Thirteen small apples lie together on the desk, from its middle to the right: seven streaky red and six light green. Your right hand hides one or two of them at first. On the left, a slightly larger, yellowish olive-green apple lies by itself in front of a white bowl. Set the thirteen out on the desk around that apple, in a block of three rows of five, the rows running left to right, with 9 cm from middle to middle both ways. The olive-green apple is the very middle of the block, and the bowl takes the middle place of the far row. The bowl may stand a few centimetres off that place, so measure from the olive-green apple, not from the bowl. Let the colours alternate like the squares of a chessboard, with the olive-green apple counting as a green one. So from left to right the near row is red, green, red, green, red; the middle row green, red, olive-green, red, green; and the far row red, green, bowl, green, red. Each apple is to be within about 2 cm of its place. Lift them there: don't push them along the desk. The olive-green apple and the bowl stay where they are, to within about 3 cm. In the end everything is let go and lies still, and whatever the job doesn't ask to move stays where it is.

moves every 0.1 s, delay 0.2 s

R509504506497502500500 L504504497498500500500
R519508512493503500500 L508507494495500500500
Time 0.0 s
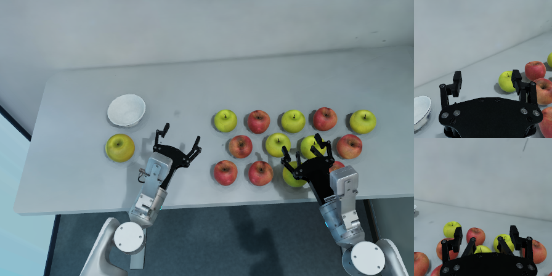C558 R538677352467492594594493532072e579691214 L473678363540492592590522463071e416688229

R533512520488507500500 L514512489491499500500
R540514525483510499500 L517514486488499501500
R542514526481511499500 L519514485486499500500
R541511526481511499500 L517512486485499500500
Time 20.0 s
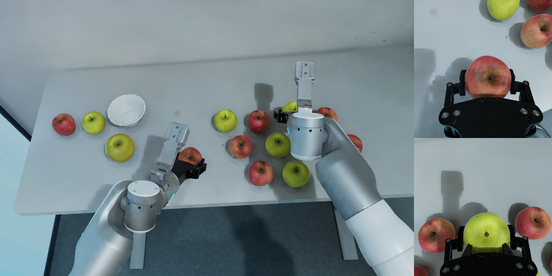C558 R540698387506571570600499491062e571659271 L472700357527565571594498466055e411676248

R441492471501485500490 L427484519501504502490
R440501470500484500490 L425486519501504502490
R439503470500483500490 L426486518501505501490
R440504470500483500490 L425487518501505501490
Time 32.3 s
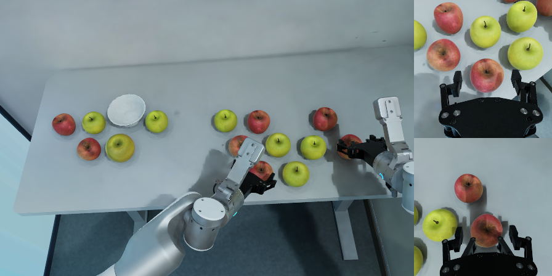C558 R576698364490565576599500513070e614654242 L516700348544557569584500446071e423675258

L506524507
L505519506
L504513504
L502510503
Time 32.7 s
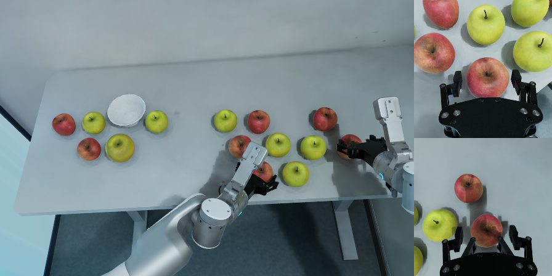C558 R576698364490565576599500513070e614654242 L519710351544558569584500446071e425675258

L501505501500500499460
L501502500500500500460
L500501499500500500460
L500501499500501500460
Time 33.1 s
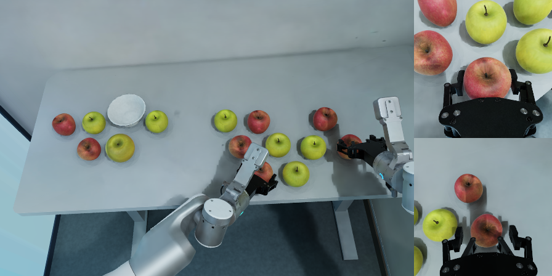C558 R576698364490565576599500513070e614654242 L519712352544557569584500446059e427675258

L500501499500501500460
L500501499500500500460
hold
hold
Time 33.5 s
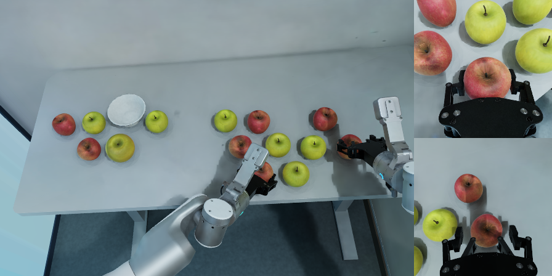C558 R576698364490565576599500513070e614654242 L519713352545557569584500446057e426675258

L500489499
L500478498
L495459503501497499490
L490447508501494499490
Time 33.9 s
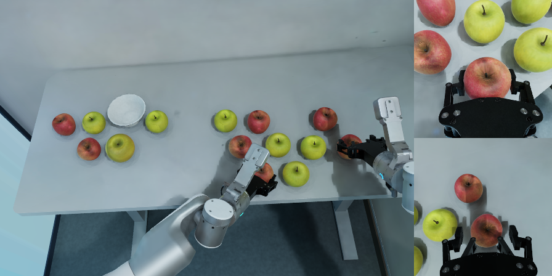C558 R576698364490565576599500513070e614654242 L520711351544558568584500446057e426675259

L475454524501490499490
L463468536501486499490
L452488544501482500490
L453499544501481500490
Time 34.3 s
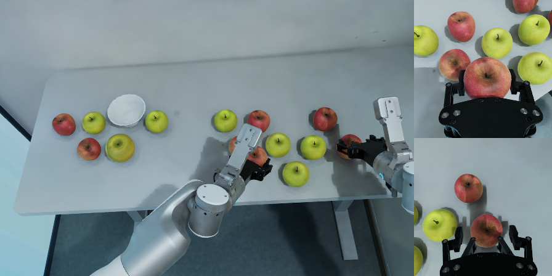C558 R576698364490565576599500513070e614654242 L512695356537558573589499455057e427673260

L452506544500480500490
L453507545500480500490
L454510544501482500490
L456511542501483499490
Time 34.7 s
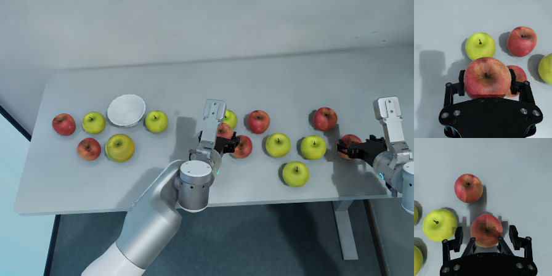C558 R576698364490565576599500513070e614654242 L492696374516558580598500481057e429671263

L461515536500488499490
L469516531500492500490
L479521521500495501490
L491523512
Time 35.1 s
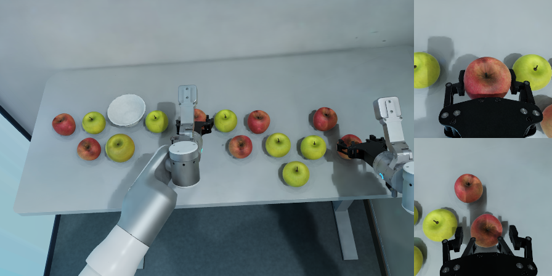C558 R576698364490565576599500513070e614654242 L475703389499558582600500501057e434668267

L498520505
L499514503
L501506502501500500515
L502501501501501500515
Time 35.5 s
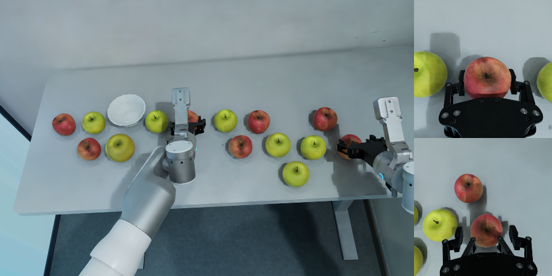C558 R576698364490565576599500513070e614654242 L471712393496558581600500504057e436666269

L501500500500501499513
hold
hold
hold
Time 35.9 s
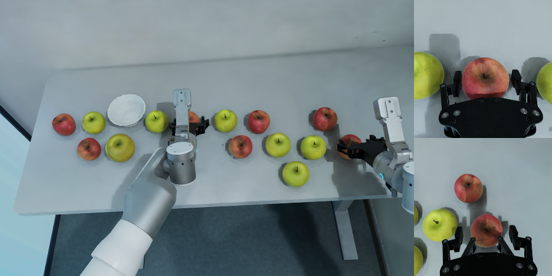C558 R576698364490565576599500513070e614654242 L471712394497557582600500503071e437666269

hold
L500490495
L500479491
L507465483501502500500
L514459475501505500500
L532468467501512500500
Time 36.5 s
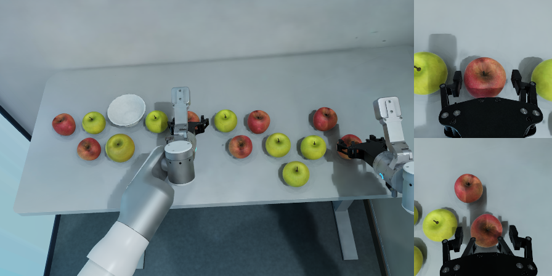C558 R576698364490565576599500513070e614654242 L472707391498558582600500503071e434667268

L544480463500517500500
L553493462500521500500
L555498464500522500500
L554503464500523501500
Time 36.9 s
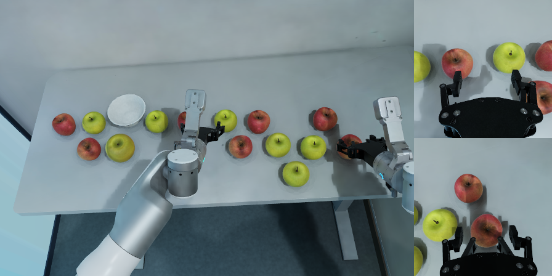C558 R576698364490565576599500513070e614654242 L486695378513557581599500484071e428670264

L555503464500524500500
L554504465500523501500
L554501467501522501500
L554501467501520500500
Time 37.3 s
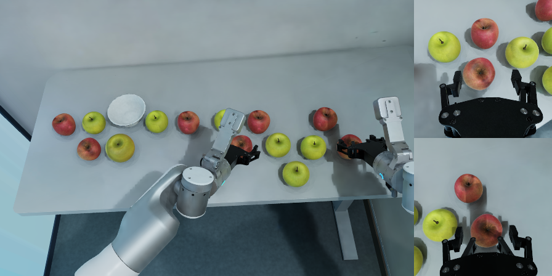C558 R576698364490565576599500513070e614654242 L509697363540558571588499452071e425670263

L554500468501519500500
L544500474501514500500
L533499481501509500500e515502502
L518499490501504500500e510503500
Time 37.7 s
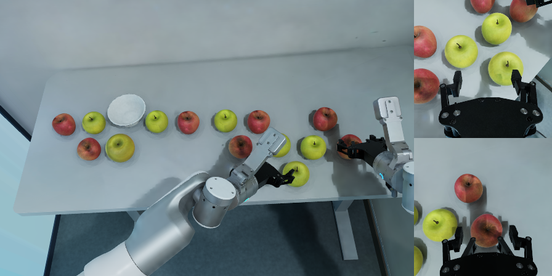C558 R576698364490565576599500513070e614654242 L530698349558558558571499430071e427668266

L507500496
hold
hold
hold
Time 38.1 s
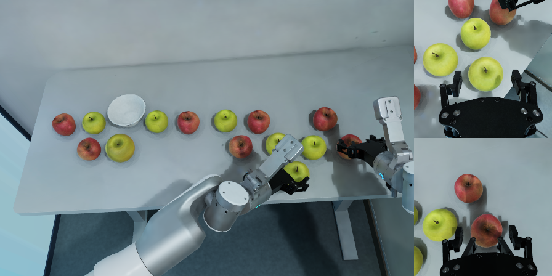C558 R576698364490565576599500513070e613655242 L537698345561557555567500426071e431668266

R500509503 L503509503
R501519505 L506519506
R499527506 L509526506
R499528507 L510527506
R498524506 L508524505
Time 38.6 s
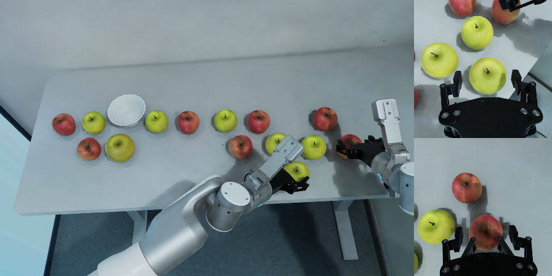C558 R576703366490564576599500512070e612656242 L538702348561557556567500426071e432668266

R499520505 L507520504
R499514503 L506514502
R499510502 L504511501
R500505501501499500460 L503505500499500500460
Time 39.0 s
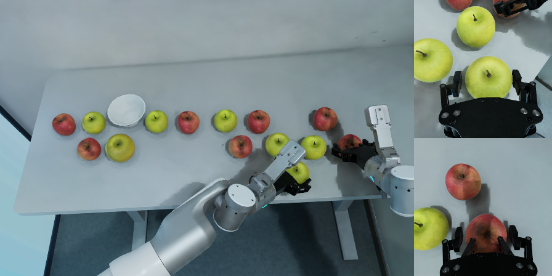C558 R576711368490565576599500512070e609658244 L541711350561557555567500426071e436669267

R499502500501499500460 L501502499499500500460
R500501499500500500460 L501500499500500500460
R500501499499500500460 L501500499500500500460
R501501499499500500460 L501500499500500500460
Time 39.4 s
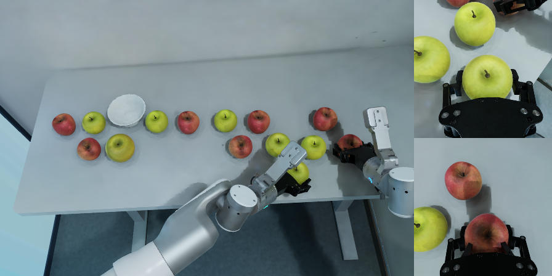C558 R576713369490564576599500513056e609659245 L541713350561557555567500426064e437669267

R500501499500500500460
hold
hold
hold
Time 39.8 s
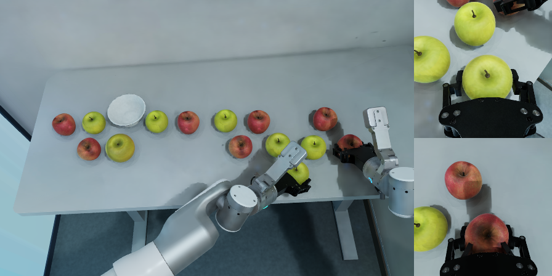C558 R576713369490564576599501513056e609659245 L541713350561557555568500426064e437669266

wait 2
R500494499 L499488500
R501486499 L498476499
R500473500 L478466505
R500462502 L458463510501498499490
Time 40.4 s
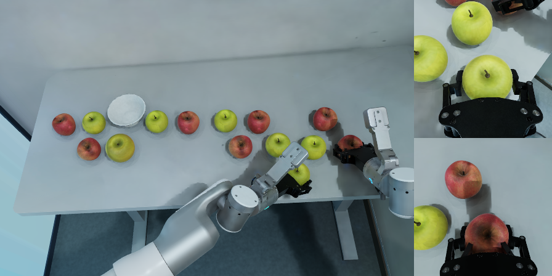C558 R576712368490565576599500513056e610658244 L542711349560558554567499426064e436669266

R490454502502499500490 L439473515501495500490
R481454500502497500490 L434480515502494500490
R466462499502496501490 L430488515501493500490
R459472498502496500490 L430492513500493500490
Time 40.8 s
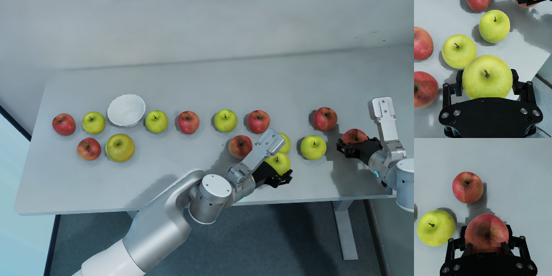C558 R574700367489566575599500514056e611656244 L525699351559558557570499428064e424667265

R449483497501495501490 L430493512500493500490
R449488498501495501490 L429493513500492500490
R449494497501494501490e480515512 L429492513501492500490
R449497497502494501490e479515512 L430491513501492500490
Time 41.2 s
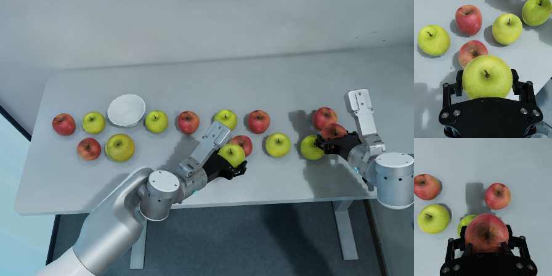C558 R558692365486565574598500519055e608657248 L498697356553558562576499435064e407664259

R449499496501495501490 L430492512501491500490e473493478
R450500496501495501490 L430491513501491500490e476493479
R449498496501494501490 L430493512500491500490
R450498497501494500490 L428492513500491500490
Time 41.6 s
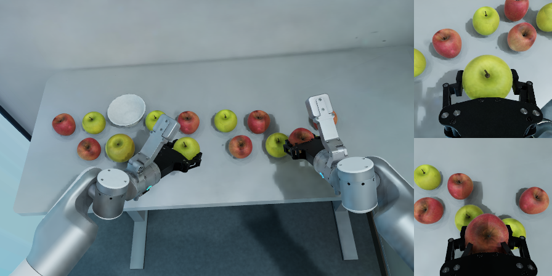C558 R538693363480565573596500527055e599662253 L471694360546558568583500444064e395660251

R450498497501494500490 L429492513501491500490
R451499497501495501490 L429491513501491500490
R451499497501495501490 L429492512501491500490
R450499497501495501490 L428491513501491501490
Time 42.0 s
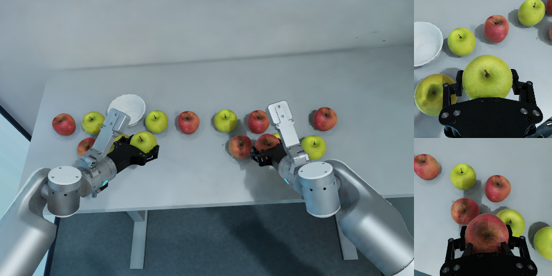C558 R518694360474565571594500534055e590665258 L443692365538558572589499454064e387655244

R451499497501495500490 L428491513500491501490
R451500497501496500490 L428488513501492500490
R453503498501496501490 L428489514502492500490
R454506498501496501490 L427492513502492500490
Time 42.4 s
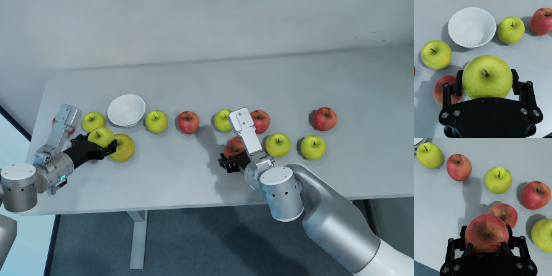C558 R499696358469565569591500541055e579667263 L416690369530559575593499464064e383650241

R461511499501497501490 L433504513501493500490
R464514499 L435516513501493501490
R478519500 L458531510500495500490
R486522500 L478540507500496500490
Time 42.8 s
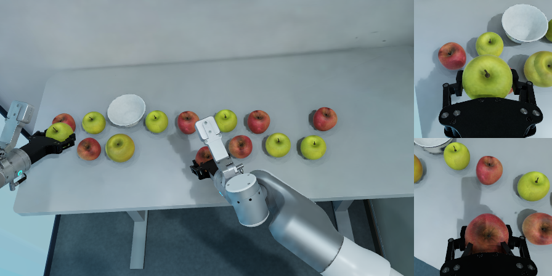C558 R482701357466565568589500545055e569668265 L388691373522558579596500473064e382648242

R495522502 L494540505e515517511
R496518501 L499537502e515516510
R498511502 L501525502
R498508501 L500517502
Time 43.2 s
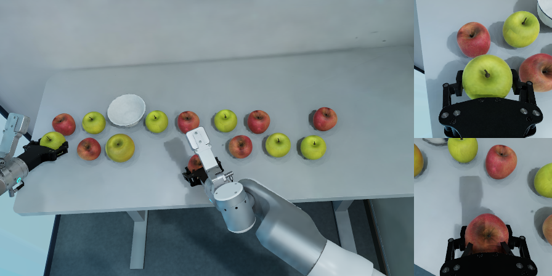C558 R477710357465564568589500545055e564669265 L380707376518558579597501478064e387652247

R497502501500499500516 L499507502501500499514
R498501501500499500516 L500501501501500499508
R498500500500499500515 L500499501500500500507
R499498501501500501505
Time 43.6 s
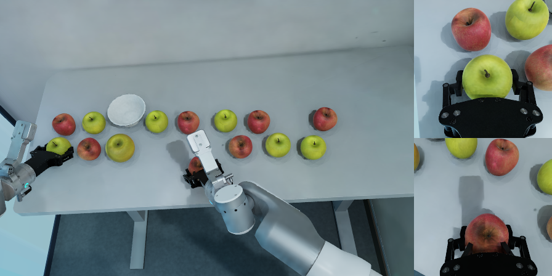C558 R477713357465565568589500546061e564670265 L380713376518558580597500478066e390655249

R499497501
R499498501 L499498501
R499498501
hold
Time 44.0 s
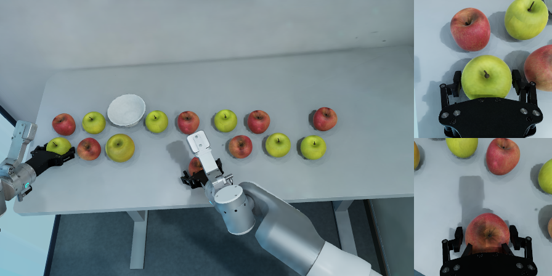C558 R477713357465564568589500546070e564670265 L380713376519558580597500478071e389655249

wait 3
R501490497 L498488495
R502481495 L497475489
R507468492 L507462481
R511458489500501500500 L520457476
R527459493501504500500 L545469477499502501500
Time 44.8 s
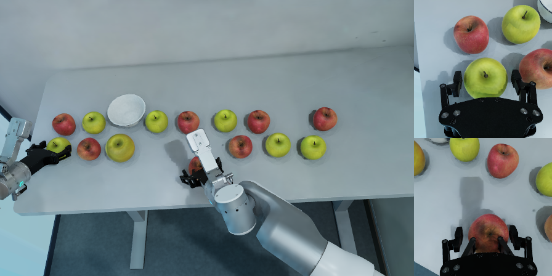C558 R478708355465564568589500546070e566669264 L380706374518558580598499478071e386653245

R541466497502505501500 L561484479499503501500
R555483502502507500500 L574497482498504500500
R558492505502508500500 L572502485498503500500
R559502507501508500500 L574503487498503500500
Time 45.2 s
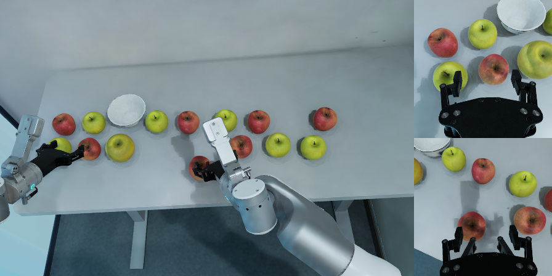C558 R490693353468563571591500541070e574669262 L399695366519559579597500477071e380651235

R559505509502509501500 L576504487498504500500
R558507509502509501500 L576503487498504500500
R558508508501508500500 L576504487498503499500e528531513
R558508509501508500500e523501479 L577504487498503499500e533532515
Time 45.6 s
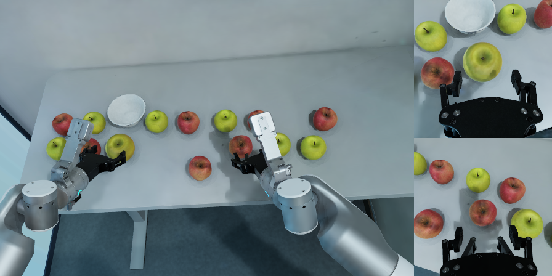C558 R514693357477560576595500530070e587669256 L427696361520561577597501474071e385658237

R559507509502508500500e521501479 L577503487498503499500
R555509507501508501500 L575502487498503499500
R555508508501507500500 L575501487499503499500
R543507507501505500500 L562500490
